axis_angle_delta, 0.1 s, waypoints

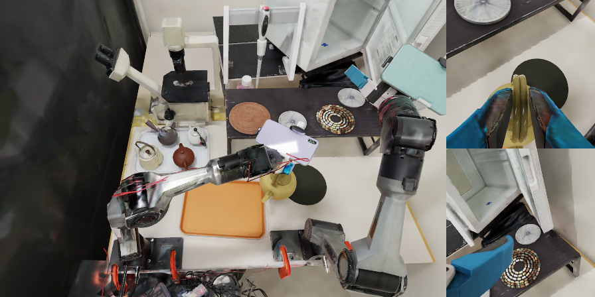R 304 -394 439, 84 -38 -39, -50 -82 -28, 110. L 213 -205 188, 45 -47 -76, -63 -77 10, 18. Camera -182 11 905, 54 -2 -84, -5 -100 -1

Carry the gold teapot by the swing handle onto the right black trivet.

right position: 0.0 0.0 0.1; rotation: -0.79 0.24 0.56 0.5; gripper: 11.0
left position: 0.3 -4.5 2.3; rotation: -0.80 -0.19 -0.57 4.3; gripper: 0.0
